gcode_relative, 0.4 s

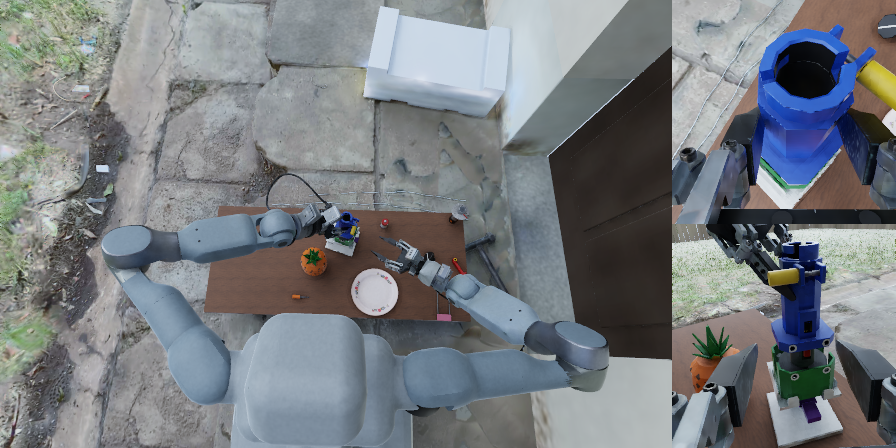R 380 -160 376, 50 85 -17, 86 -51 0, 54. L 454 -51 378, 32 -62 -71, -88 -47 1, 44. Camera 70 -38 1529, 31 1 -95, 3 -100 0

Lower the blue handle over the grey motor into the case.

T1 G91 G1 X0.0 Y0.0 Z0.0 A0.0 B0.0 C0.0 S54.6
T2 G91 G1 X0.7 Y-0.8 Z-17.0 A0.0 B0.0 C0.0 S32.0
